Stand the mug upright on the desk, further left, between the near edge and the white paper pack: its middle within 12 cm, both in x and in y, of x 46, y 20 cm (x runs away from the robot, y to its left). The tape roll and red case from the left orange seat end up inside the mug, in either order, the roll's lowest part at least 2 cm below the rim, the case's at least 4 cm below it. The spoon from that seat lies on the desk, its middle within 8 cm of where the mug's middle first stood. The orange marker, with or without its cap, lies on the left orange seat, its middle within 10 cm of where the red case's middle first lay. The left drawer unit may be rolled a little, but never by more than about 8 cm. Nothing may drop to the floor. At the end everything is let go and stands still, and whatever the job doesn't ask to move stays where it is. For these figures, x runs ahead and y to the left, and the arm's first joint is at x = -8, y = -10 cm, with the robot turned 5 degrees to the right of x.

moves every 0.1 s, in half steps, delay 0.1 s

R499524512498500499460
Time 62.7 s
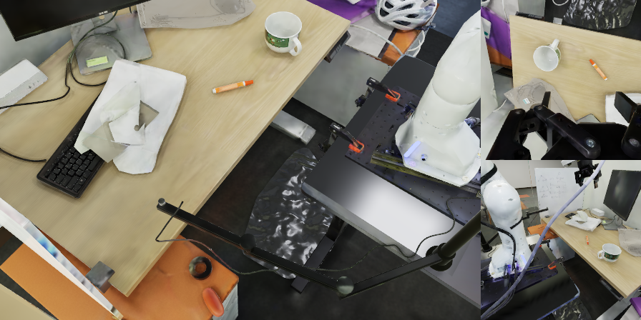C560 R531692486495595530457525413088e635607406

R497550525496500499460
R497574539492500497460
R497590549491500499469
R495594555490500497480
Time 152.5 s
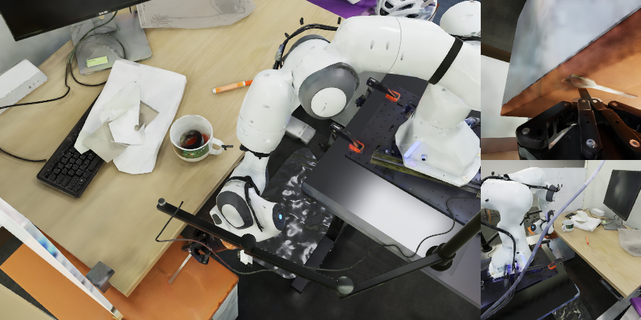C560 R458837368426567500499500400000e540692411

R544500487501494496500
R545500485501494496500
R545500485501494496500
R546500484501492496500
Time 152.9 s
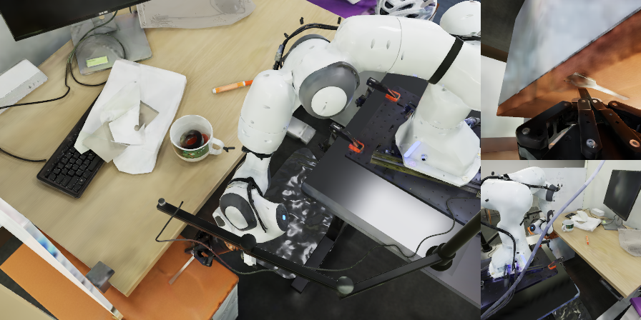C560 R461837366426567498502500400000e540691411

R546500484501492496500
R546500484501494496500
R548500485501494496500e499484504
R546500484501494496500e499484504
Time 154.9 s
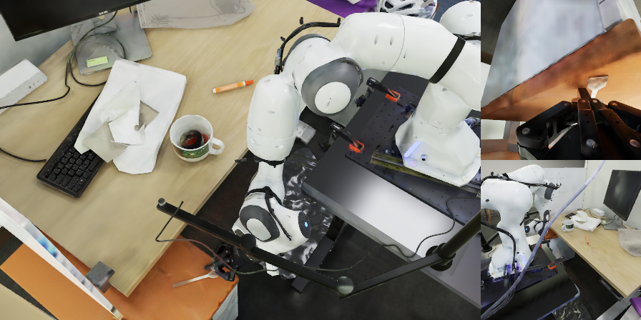C560 R475835354428568491512499401000e540688409

R486464502
R490468503
R490472503
R489474502
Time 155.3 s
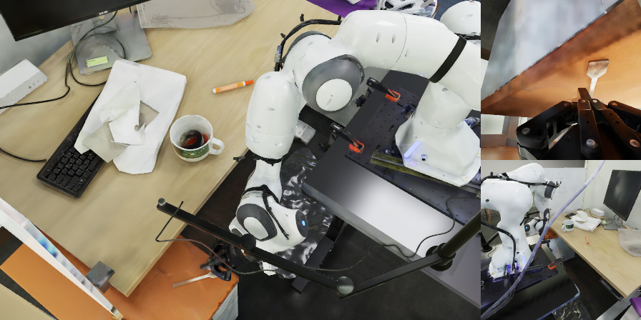C560 R472832353427568490512499401000e540686409

R489476502
R493480503
R497484505
R499488504
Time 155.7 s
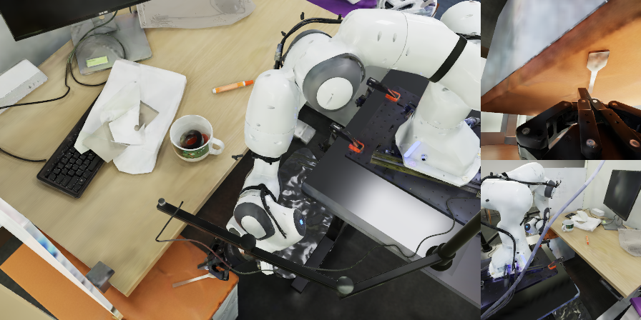C560 R471831353427567490513499401000e540685409

R501488506
R501488506
R499488504
R499490504
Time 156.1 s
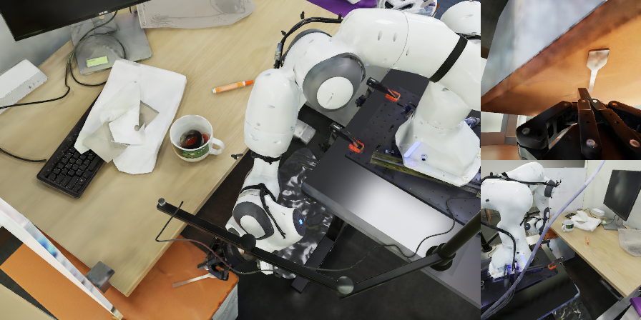C560 R470830353427568490513499401000e540684409

R502494504
R505498503
R507502505
R507502505
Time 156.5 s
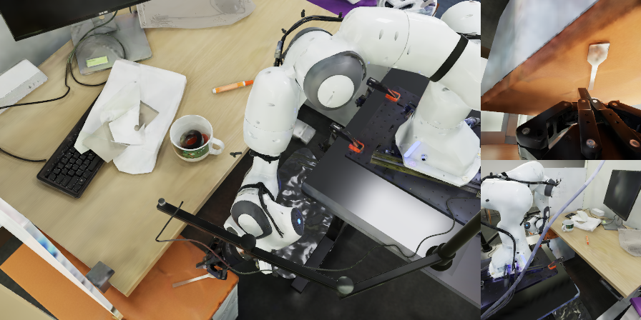C560 R470829353428569490513499401000e540683409

R504500505
hold
hold
hold
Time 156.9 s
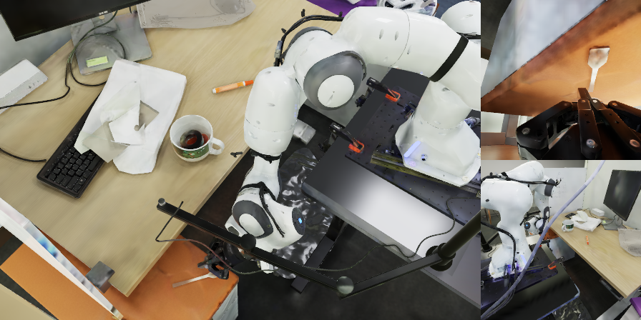C560 R471830354428569491513500401000e540683409

hold
hold
hold
hold
R498502496500494497540
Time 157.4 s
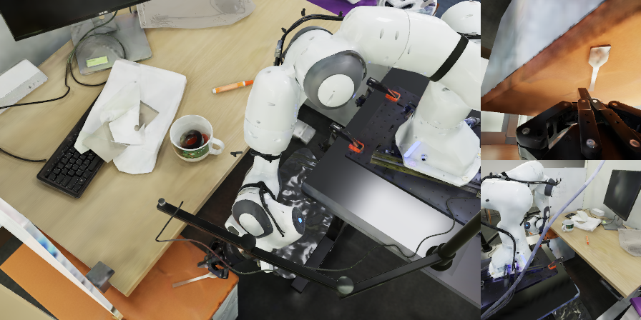C560 R471829354428569491513500401000e540683409

R495504494501488491540
R491514481503476482538
R487522471505468479529
R483522473504472483519
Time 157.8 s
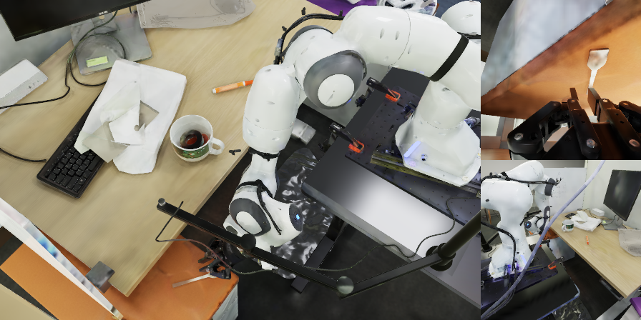C560 R471830353434573487520500402031e540683409

R484528471503480490511
R491538471502486494500
R497544473501490496500
R497548476501490496500
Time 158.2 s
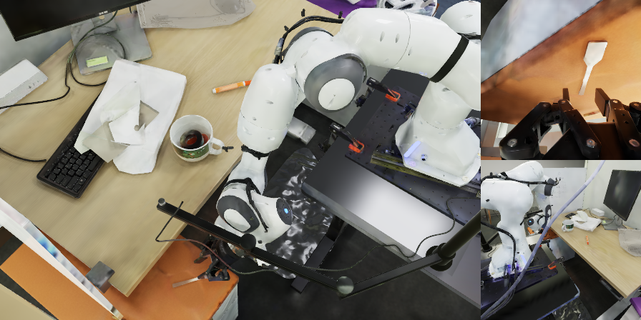C560 R470830350437576483527501404042e540684408

R497544480501492496500
R493542485501494496500
R494538488501494496500
R494536491501496496500e500548507
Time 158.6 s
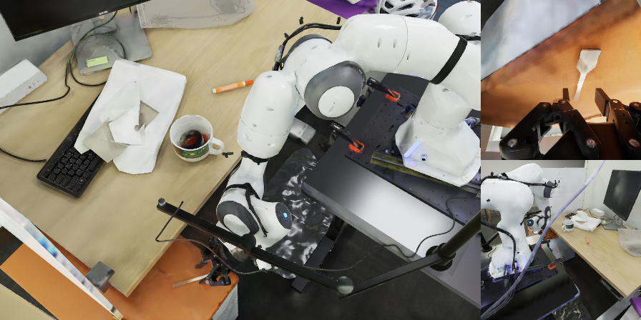C560 R470833348438576482529501404042e540687406

R495536494e500546510
R495532497
R495528494
R495524494
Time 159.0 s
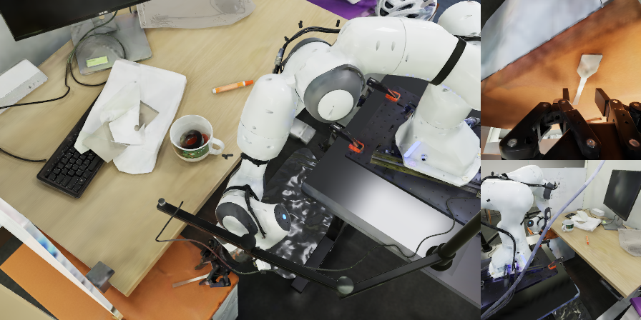C560 R470835348438577482530502405042e540689406

R496522492
R496520492
R497520493
R496518495
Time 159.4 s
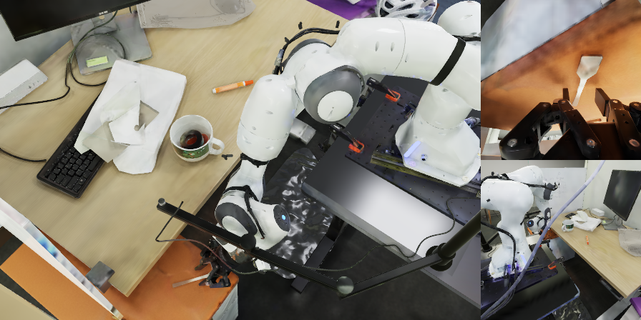C560 R470835347439577482530502405042e540690406

R496514499
R496508502
R497504505
R499502504
